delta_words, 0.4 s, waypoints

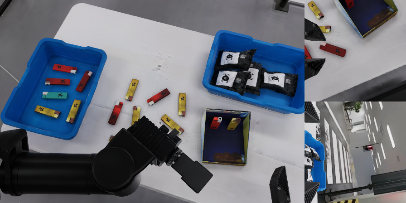R 314 609 160, 1 -2 100, 98 19 -1, 108. L 44 779 233, 16 96 21, -65 27 -71, 37. Camera 874, 0 90 44, 100 0 0

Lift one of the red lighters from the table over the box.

L right 24 down 39 tipnear 10 cw 17 tipleft 12 close 1
